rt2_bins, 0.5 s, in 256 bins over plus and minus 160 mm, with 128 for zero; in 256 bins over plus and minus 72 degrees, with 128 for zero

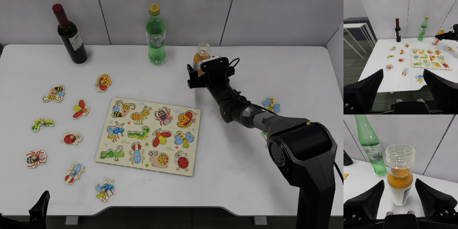R 543 -98 105, 88 34 -34, 36 -93 0, 78. L 109 307 238, 84 -2 -54, -3 -100 -2, 99. Camera 9 -3 847, 44 0 -90, 1 -100 1

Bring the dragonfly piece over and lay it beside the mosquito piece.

0 121 125 129 129 128 128 1 128 128 128 128 128 128 0
